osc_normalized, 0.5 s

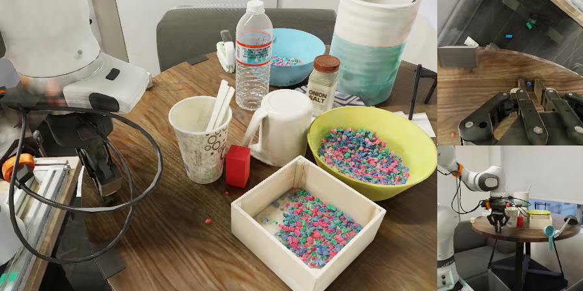R 300 -63 13, 0 0 -100, -54 84 0, 21. Camera 464 -421 407, 1 75 -66, 100 -4 -3

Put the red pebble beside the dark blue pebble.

[0.359, -0.176, 0.218, 0.133, -0.216, -0.007, 0.40]
